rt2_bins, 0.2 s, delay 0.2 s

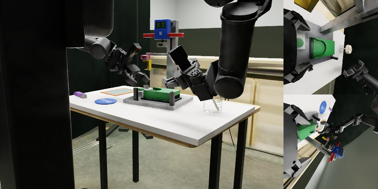R 243 -184 168, 55 83 10, 65 -50 57, 107. L 316 40 73, 13 -78 -61, -98 -17 1, 106. Camera -553 -718 276, 73 65 -21, 67 -75 0

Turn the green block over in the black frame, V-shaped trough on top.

0 125 126 130 117 118 135 0 129 115 125 136 129 127 0
